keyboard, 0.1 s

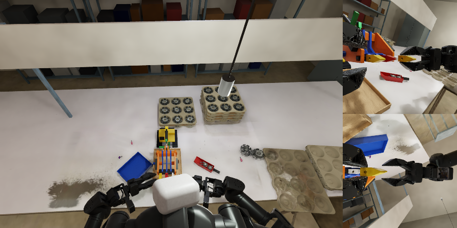R 18 1021 339, -97 9 22, 0 -93 37, 17. L -101 1027 353, 86 20 47, 0 92 -40, 37. Camera 1258, 0 77 64, 100 0 0

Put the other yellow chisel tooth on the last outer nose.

R> f1 w1 x17
